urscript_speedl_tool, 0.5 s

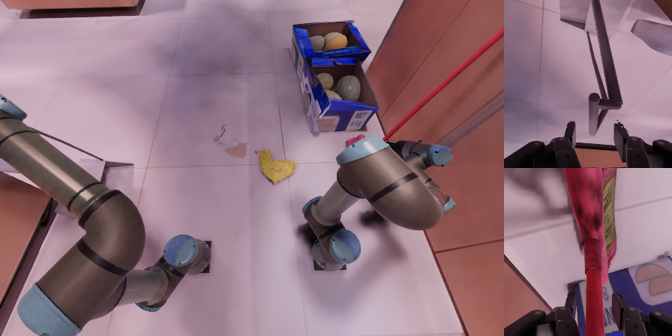R 642 870 608, -5 73 68, -97 -19 14, 42. L -766 470 434, -22 70 67, -95 0 -31, 44. Camera 1065, -1 87 48, 100 1 0

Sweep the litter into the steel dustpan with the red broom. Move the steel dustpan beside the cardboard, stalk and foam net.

speedl(in_tool([0.000, 0.001, 0.054, -0.01, 0.00, -0.01]), a=5) # right
rq_move(133) # right
speedl(in_tool([0.006, 0.000, 0.058, 0.00, 0.00, -0.01]), a=5) # left
rq_move(131) # left
